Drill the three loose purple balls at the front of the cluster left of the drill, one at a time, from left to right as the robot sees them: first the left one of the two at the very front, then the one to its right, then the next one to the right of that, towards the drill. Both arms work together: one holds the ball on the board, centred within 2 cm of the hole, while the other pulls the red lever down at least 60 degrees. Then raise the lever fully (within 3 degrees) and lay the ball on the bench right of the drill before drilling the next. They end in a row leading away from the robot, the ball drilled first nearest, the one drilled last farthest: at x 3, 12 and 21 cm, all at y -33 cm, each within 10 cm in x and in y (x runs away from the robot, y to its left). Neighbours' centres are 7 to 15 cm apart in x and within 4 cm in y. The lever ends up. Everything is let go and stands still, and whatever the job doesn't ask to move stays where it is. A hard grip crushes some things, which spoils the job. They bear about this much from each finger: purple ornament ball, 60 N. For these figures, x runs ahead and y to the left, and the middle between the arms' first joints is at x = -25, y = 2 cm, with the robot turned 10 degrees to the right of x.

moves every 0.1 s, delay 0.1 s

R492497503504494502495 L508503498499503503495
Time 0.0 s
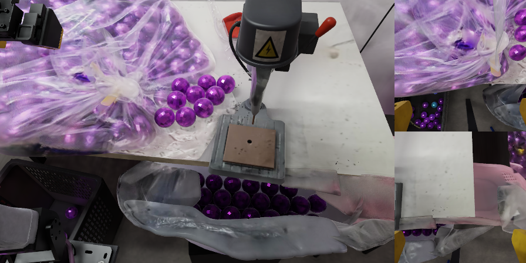C552 R598569329508589545599499485094 L420565345506588548599499489094

R484495506507488504495 L516507496499505506495
R476492508511482506492 L528512493497509509492
R470489507514478507494 L534514491497511510494
R476490505512482506500 L522507493499506508500
R475489505512482506491 L521506493500506508500
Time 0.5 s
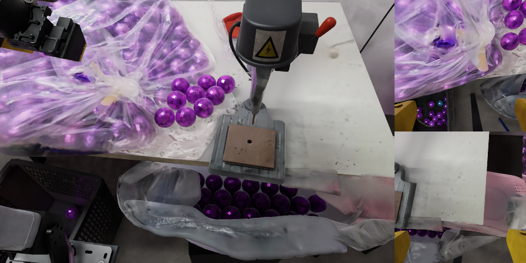C552 R592567331497585552600504499085 L430569344507590543596505474085

R474490505513481506495 L523507492500507508500
R476492505511483506494 L523509492499507508500
R475490504512482506500 L527510492499509508500
R474488505514481506500 L528512493499509508500
R476489504512482506500 L525512495498507508500
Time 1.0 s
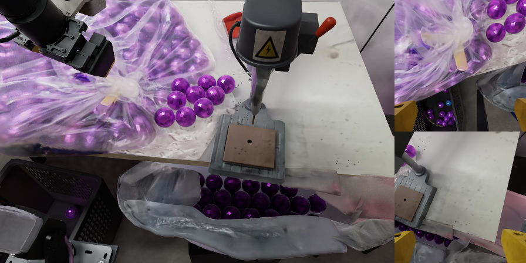C552 R585565332483579559598509517076 L440571342505591541591512462085

R474489503513482506495 L529516496497509508495
R474487504514481506495 L529518498497509509495
R475489502512483506491 L526516499498509509492
R474488502513482506494 L528519500498510509494
R473488503513481507500 L528521502498511509500
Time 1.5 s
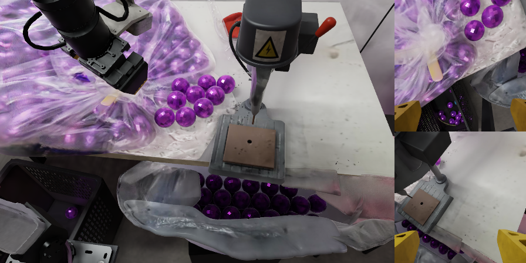C552 R577563334465569564592511538067 L455577340503593537581519444077

R475489502512482507500 L525520503499510508500
R473487502513481507495 L525524506499512509500
R471487502514479507495 L524527510499514510500
R473489501512481507492 L520525511499514510500
R472489501513480507494 L515530516498515510500
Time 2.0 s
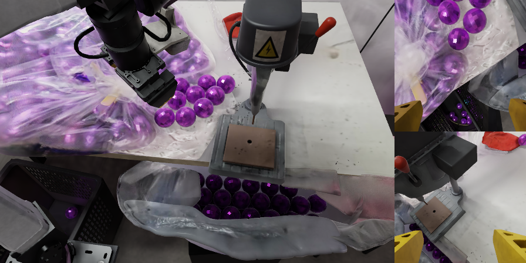C552 R570560335450558564582511556060 L466585342501594534569524431075

R471490501513480507500 L509533520498517511500
R474491501511482507500 L505529519499515510500
R475491501511482507495 L502532521498516510495
R475491501511481508495 L497534525498515511495
R477493501509483507492 L495530523499513510492
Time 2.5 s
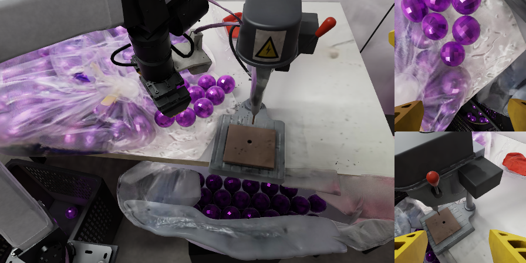C552 R562557336435547559570506571053 L471596349497595530551527419072

R477494500509483507494 L494533521498513510494
R479494500508485506500 L494532518498513510500
R482495499507487506500 L494527516498511508500
R485496499505489505500 L494526513498509508500
R487498498503491505500 L494523510499507507500
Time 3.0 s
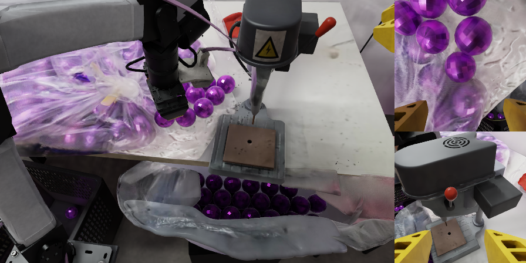C552 R556555337424539552558502582046 L470607357493596529536529412066

R488498498502492505500 L493521508499506506500
R489499498501493504500 L492519506498504505500
R491499498501494504500 L491517505498502505500
R493500497500495504500 L492515503498501504500
R494499497500496503500 L491515500498500504500
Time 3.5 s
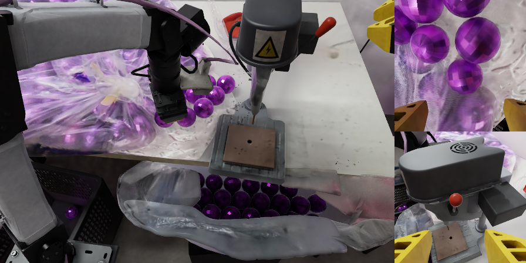C552 R554555337421537550554501584046 L470613360492595529530530409066

R494500497500496503500 L491515499497500504500
R495500497499496503500 L490515499497499504500
R496500497499497503500 L491514499497499504500
R497501498499498502500 L491512499497499503500
R498500497 L492509498498499503500
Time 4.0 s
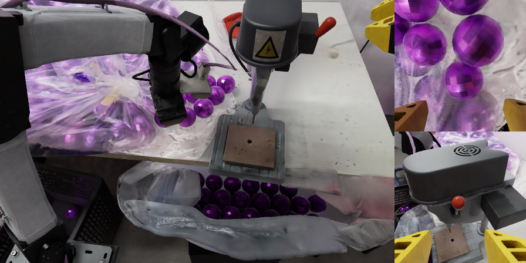C552 R553555337419535547551501586046 L469616361491596528530530409066

R499500498 L492507498498499503500
L493507498498499503500
L493506498498499503500
L493506498498500503500
L493506497498500503500
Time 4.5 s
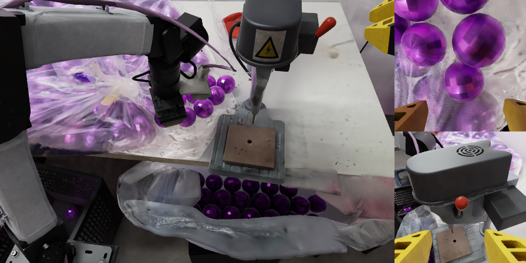C552 R552555337418534546550503586046 L469616361490596528530530409066

L495504498498500503500
L497502498
hold
hold
L500498500
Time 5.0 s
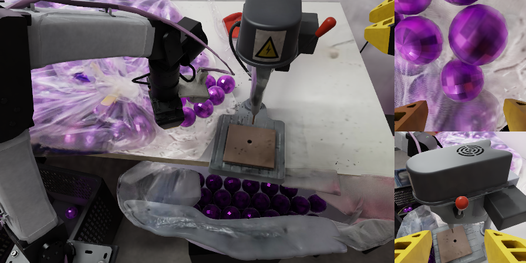C552 R552555337418534546550503586046 L467618361488596527529529409066

L501498500
L501498501
L501498501
L501498501
L502498501
L501498502
L501498502
L502498501
L501498501
hold
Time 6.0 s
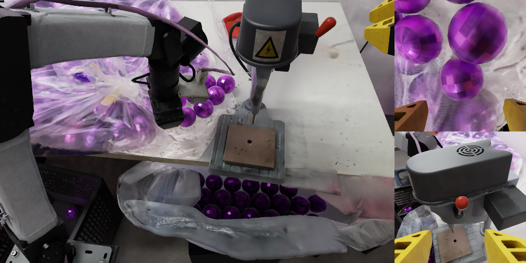C552 R552555337418534546550503586046 L467618361488596526529529409066

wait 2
R489503507 L498509504
R480507512 L496517506
R475510516 L495524507
R485508515 L495524504
R490505517501504500495 L496524502
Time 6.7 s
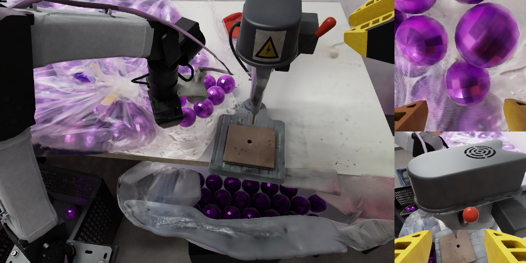C552 R546556337417534543547503588046 L467619362488595527530530409066

R492504516501504500495 L497521502
R489506514500503500491 L496520502
R490506513500503500493 L495520501
R492507513500503500500 L496519500
R494508512499503499500 L497517499
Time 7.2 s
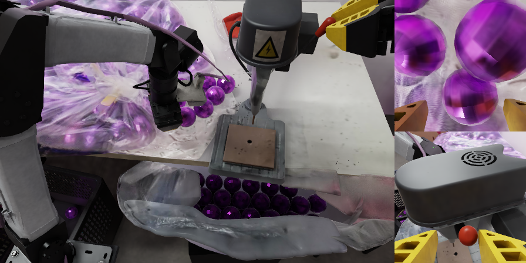C552 R541557341417534544548502588036 L466625364488595527530530409066

R494508512499503499500 L497517499
R494508512499503499500 L496517498
R495509512 L495517498
R497509511 L496515497
R499509509 L497513496
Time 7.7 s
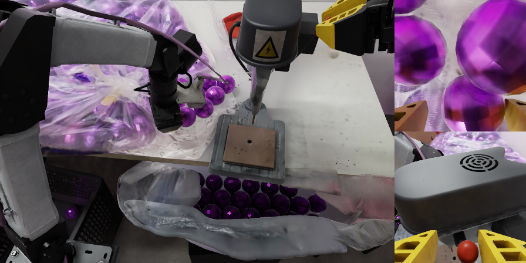C552 R538558343418534545549501587035 L465627365488595528529530409066

R500508508 L497511496
R500508507 L497511495
R500508506 L497511495
R500508506 L497511495
R500507505 L497509495
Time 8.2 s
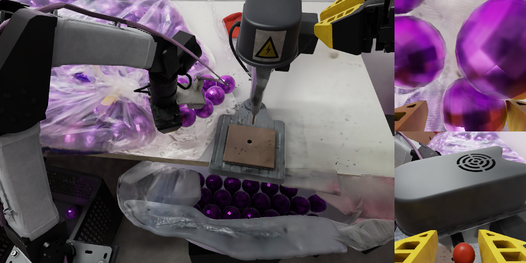C552 R538558344418534546550502587035 L465629365488595528529530409066

R500504504 L499505497
R500501502 L500502499
hold
hold
hold
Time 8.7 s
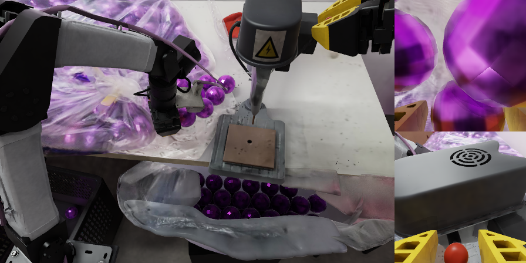C552 R538560345419535547551502586035 L464630365487596527529529409066

hold
L500500499500500500495
L500500499500500500495
L500500500500500500491
L501499500500500500491
L501499500500500500491
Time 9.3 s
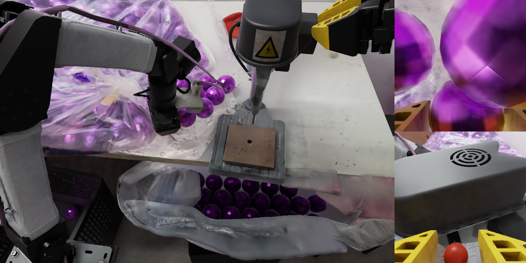C552 R538560345419535547551502586035 L464631364487596526529529409059

L501499500500500500491
L501499501500500500491
L501499500500500500491
L501499500500500500495
L501499500500500500495
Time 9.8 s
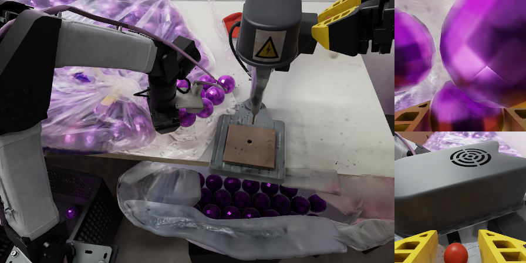C552 R538560345419535547551502586035 L464631364487596526529529409049

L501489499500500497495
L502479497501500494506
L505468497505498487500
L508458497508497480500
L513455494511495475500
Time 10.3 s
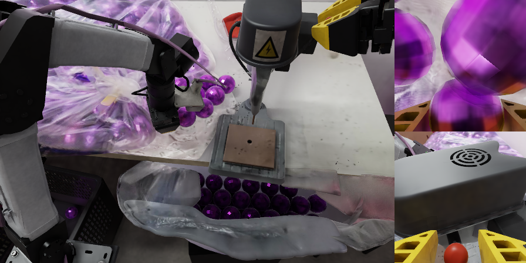C552 R538560345419535547551502586035 L464628363492596526531527409049

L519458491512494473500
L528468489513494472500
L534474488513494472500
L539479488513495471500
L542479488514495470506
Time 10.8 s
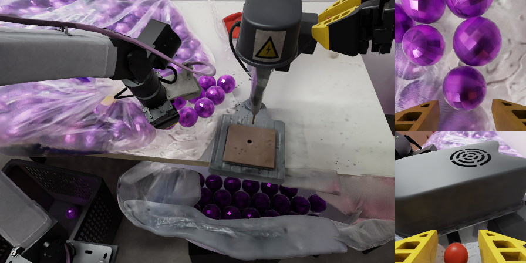C552 R538560345419535547551502586035 L469619357516591537544527414045

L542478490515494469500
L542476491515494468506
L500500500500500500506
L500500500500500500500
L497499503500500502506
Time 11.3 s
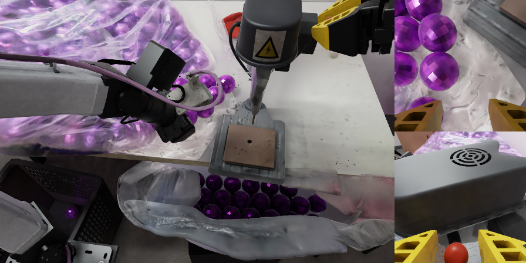C552 R538560345419535547551502586035 L477620350533584544551523417039

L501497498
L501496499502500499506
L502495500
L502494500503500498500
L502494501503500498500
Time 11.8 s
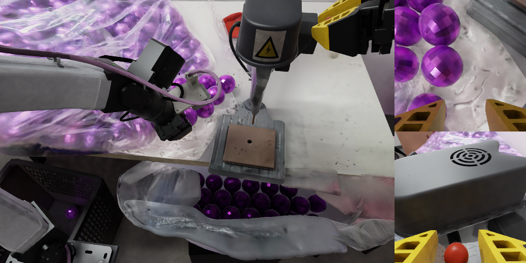C552 R538560345419535547551502586035 L476621350531585543551523417035

L502494501503500498514
L502493502503500498500
L502494502503500498494
L501496502502500499491
L500499501501500500492
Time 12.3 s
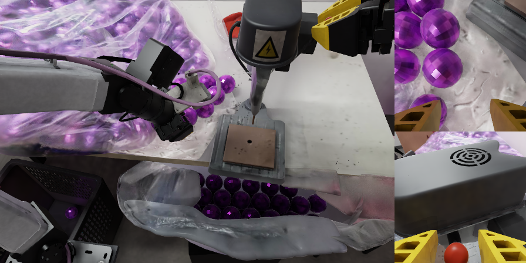C552 R538560345419535547551502586035 L477620350533584544551524417040

hold
hold
hold
hold
L491502501498502505509
L482504501496505510509
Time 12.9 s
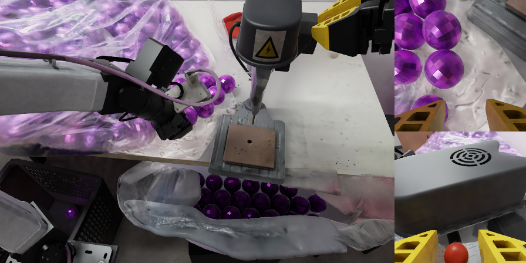C552 R538560345419535547551502586035 L477620350533583545551524417037

L477504502494508517516
L476501504493510522512
L479500506493512524517
L477503505492512526511
L475505503491511527506
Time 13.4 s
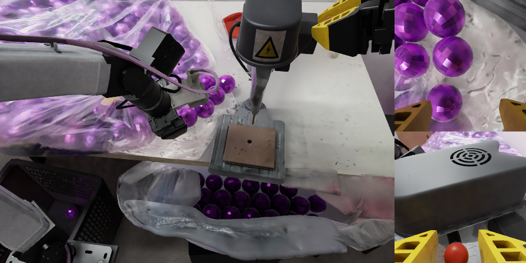C552 R538560345419535547551502586035 L472618353521589539537530412061

L476505503491510525500
L480504502493508520500
L482503502493507518500
L484503502493506517500
L487503503494504513500
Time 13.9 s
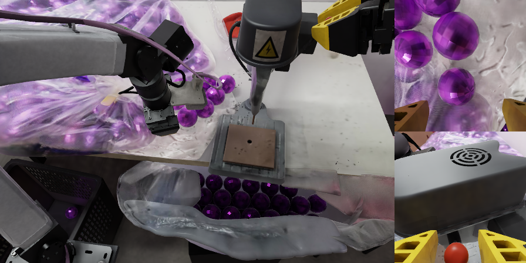C552 R538560345419535547551502586035 L468616355504594533520532407064

L488503503495503510500
L487503503496502508500
L489502504496501506500
L491502504497500505500
L493503502497500504500
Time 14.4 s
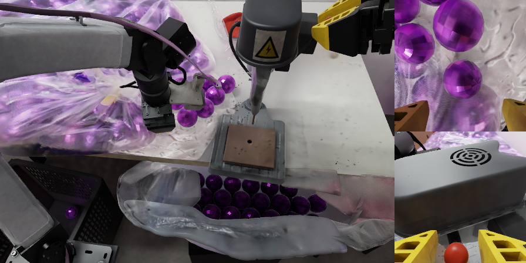C552 R538560345419535547551502586035 L466616357498595532514532406064

L495503501497500504500
L495503501496500503500
L495503501496500503500
L496503500497500502500
L497502499
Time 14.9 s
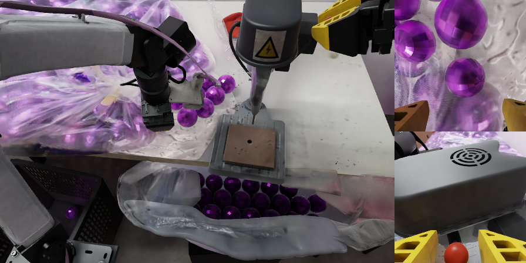C552 R538560345419535547551502586035 L465616358496595530513531406064

L499501498
hold
hold
hold
hold
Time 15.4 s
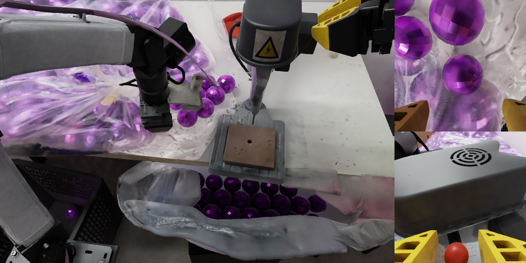C552 R538560345419535547551502586035 L465616358494596529512529405064

L499511505
L499520508
L498527510
L499523505
L499521503
L500517503
L500518503
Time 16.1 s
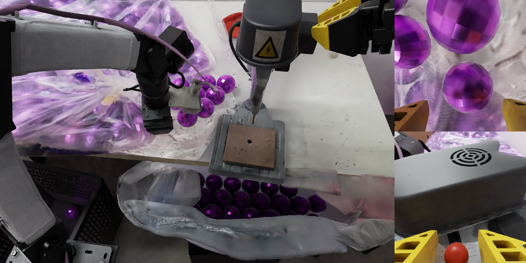C552 R538560345419535547551502586035 L464623361494595529513530405064

L499518501
L499517500
L498515500
L498515500
L498515500
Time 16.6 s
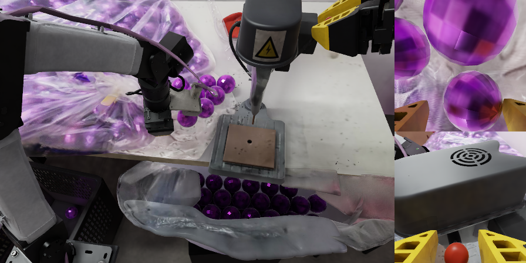C552 R538560345419535547551502586035 L464626363494595530513530406064

L499514498
L499511497
L499508496
L499507496
L498507495
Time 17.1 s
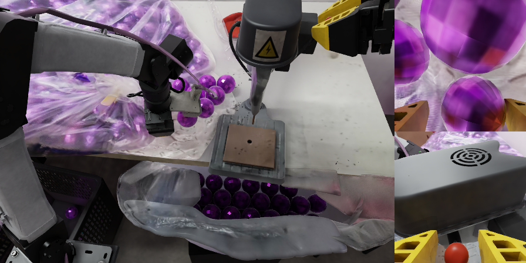C552 R538560345419535547551502586035 L464629364494595530513531406064

L498507495
L498506496
L500503498
hold
hold
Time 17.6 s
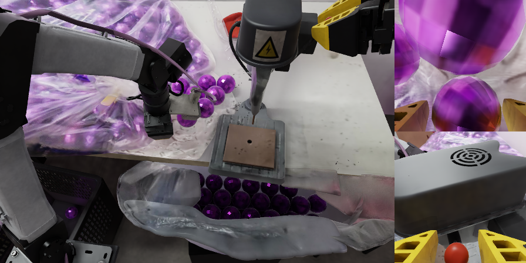C552 R538560345419535547551502586035 L463630363494595529512530405064

hold
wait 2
L500500499500499501495
L500500499500499501495
L500500499500500501491
L500500499500500500491
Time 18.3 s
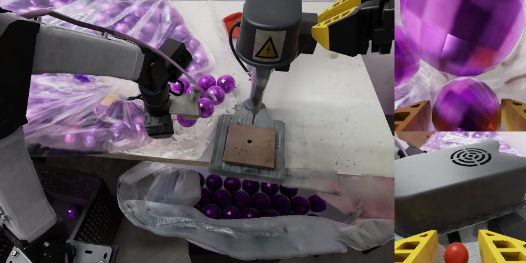C552 R538560345419535547551502586035 L463630363495595529513530405059

L500500499500500500491
L500500499500500500491
L500500499500500500491
L500500499500500500491
L499500500500500500495
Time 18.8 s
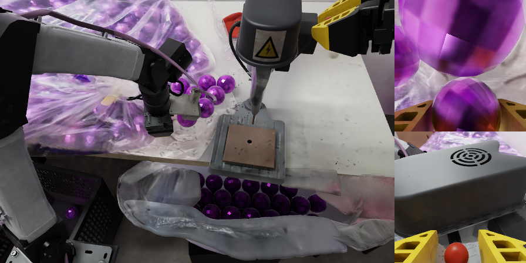C552 R538560345419535547551502586035 L463630363495595529513530405051

L499500500500499500495
L501491494499499498495
L504482489499498496506
L506470486501497489500
L509459485504495482500
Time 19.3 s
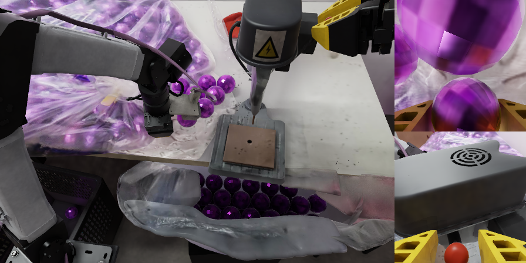C552 R538560345419535547551502586035 L463630362495596529513529405051

L513451484507494477500
L515449485508493474500
L521454484508492474500
L526458483509492473500
L534465482509492472500
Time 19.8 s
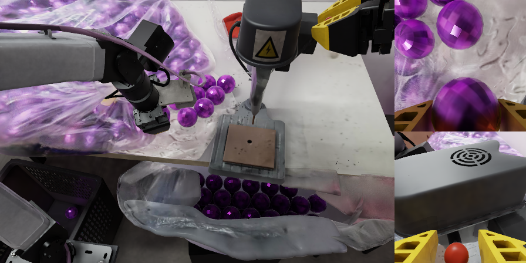C552 R538560345419535547551502586035 L465616354515592535529530409051

L540468482510492471500
L543472484511491470500
L546474486511491469500
L546475488512490468500
L546472489512490468500
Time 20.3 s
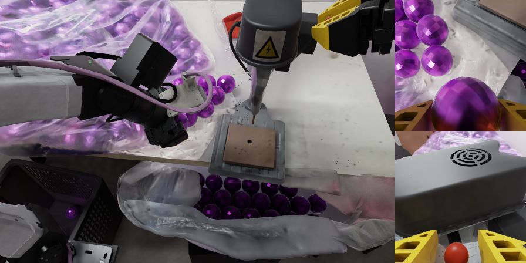C552 R538560345419535547551502586035 L477613342537582544543527414051

L546469490513489467500
L545465492514489466500
L546465494514489464500
L547464495514489463500
L546469500513490464500
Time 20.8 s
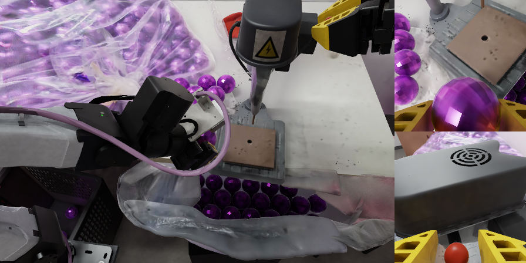C552 R538560345419535547551502586035 L490615332554567551553520418051

L545475504512491465500
L537484512511491468500
L531485516511492470500
L526483520511492470500
L525481521511493470500
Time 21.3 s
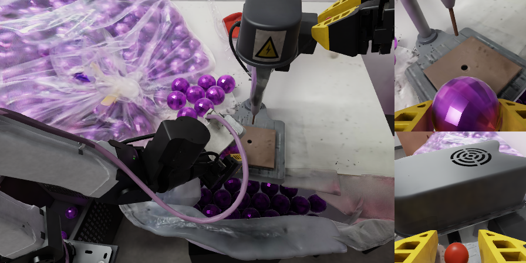C552 R538560345419535547551502586035 L504622329566545560563510423051

L523483520510494471500
L522485520510494473500
L516478516509495477500
L514481515507496483500
L513486514505497488500
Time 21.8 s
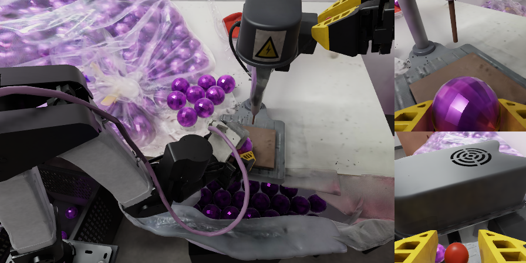C552 R538560345419535547551502586035 L512628334571527565568502426051

L514491516504497490500
L512494516503497492500
L508495512502497495500
L506497511501498497500
L506498511501498498500
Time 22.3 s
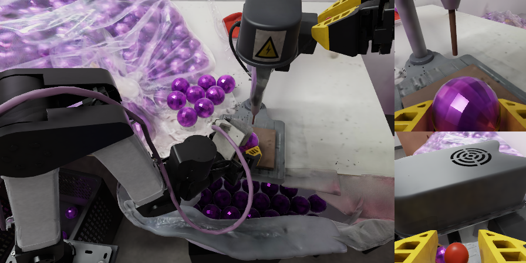C552 R538560345419535547551502586035 L516628337571521567568499427051

L508499512
L508501512
L507502511
L505502509
L503502507
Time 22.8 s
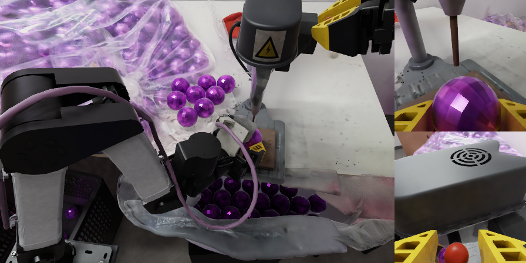C552 R538560345419535547551502586035 L518628339571519568569498428051

L502502506
L501502506
L501501506
L501501505
L500502503
